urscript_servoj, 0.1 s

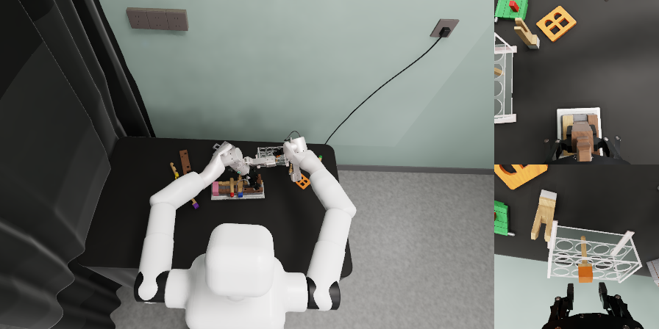R joints 86 21 -95 -42 -90 -51 0, 687 -179 129, 48 18 -86, -36 93 0, 35. L joints -78 7 89 -49 -34 33 -53, 533 -73 96, 4 -50 -86, -100 -9 0, 23. Camera -137 -11 1309, 53 0 -85, 3 -100 3
servoj([1.4942, 0.3721, -1.6526, -0.7381, -1.5654, -0.8899, -0.0016]) # right
rq_move(128) # right
servoj([-1.3595, 0.1214, 1.5531, -0.8529, -0.5981, 0.5697, -0.9332]) # left
rq_move(171) # left

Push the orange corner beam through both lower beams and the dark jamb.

servoj([1.4798, 0.3274, -1.6757, -0.6624, -1.5915, -0.8699, -0.0513]) # right
rq_move(125) # right
rq_move(185) # left
